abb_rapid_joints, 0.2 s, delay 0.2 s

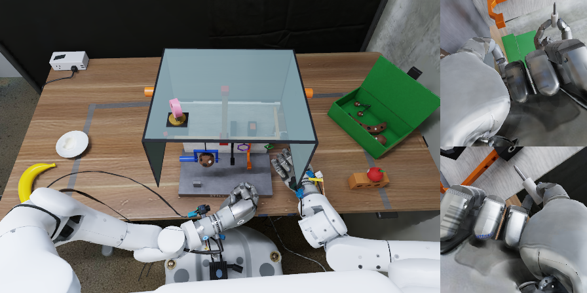R joints -40 -72 -80 -140 83 58 -50, 459 -180 195, 80 52 31, -40 5 92, 11, tips -57 -154 226, -56 -172 226, -28 -145 132, -7 -147 129, 13 -153 122. L joints -1 38 134 -99 140 51 -27, 369 -70 59, 98 -17 -10, -12 -91 41, 0, tips -58 164 211, -61 170 214, -33 152 123, -12 153 120, 8 160 113. Camera 33 31 868, 51 -3 -86, -7 -100 0
T_ROB_R: MoveAbsJ [-39.8,-72.2,-80.0,-139.8,83.3,58.0,-49.6], vmax, fine, tool0;
T_ROB_R: g_MoveTo 11.1;
T_ROB_R: Set_thumb [-57.2,-154.1,226.5];
T_ROB_R: Set_index [-56.5,-172.3,226.5];
T_ROB_R: Set_middle [-28.2,-145.2,131.7];
T_ROB_R: Set_ring [-7.3,-147.0,129.1];
T_ROB_R: Set_little [12.6,-153.1,122.2];
T_ROB_L: MoveAbsJ [-0.7,37.8,134.4,-98.7,140.5,50.6,-26.9], vmax, fine, tool0;
T_ROB_L: g_MoveTo 0.0;
T_ROB_L: Set_thumb [-57.7,163.9,210.8];
T_ROB_L: Set_index [-61.3,170.5,213.8];
T_ROB_L: Set_middle [-32.9,152.4,122.9];
T_ROB_L: Set_ring [-11.6,153.3,120.2];
T_ROB_L: Set_little [8.1,159.7,113.4];

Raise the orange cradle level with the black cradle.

T_ROB_R: MoveAbsJ [-39.2,-70.0,-77.1,-141.9,89.6,57.8,-51.6], vmax, fine, tool0;
T_ROB_R: g_MoveTo 0.0;
T_ROB_R: Set_thumb [-57.2,-154.0,226.5];
T_ROB_R: Set_ring [-7.3,-147.0,129.2];
T_ROB_L: MoveAbsJ [-0.5,35.5,133.9,-93.3,143.2,50.7,-24.7], vmax, fine, tool0;
T_ROB_L: Set_index [-61.2,170.4,213.7];
T_ROB_L: Set_ring [-11.6,153.4,120.1];
